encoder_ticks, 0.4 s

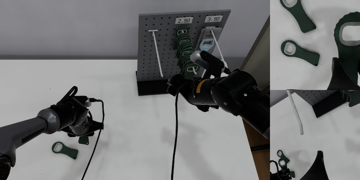R joints 33 82 -72 -7 51 59, 330 -116 316, 48 23 -85, -29 -87 -40, 68. L joints -27 101 -54 14 42 -39, 296 193 114, 12 7 -99, 6 -100 -7, 29. Camera 7 23 844, 53 -1 -84, -1 -100 1
2428,2986,1228,1970,2623,2717,68,1746,3197,1434,2205,2527,1600,29

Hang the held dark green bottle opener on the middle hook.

2460,3048,1239,2284,2685,3038,68,1551,3049,1545,2296,2402,1944,17
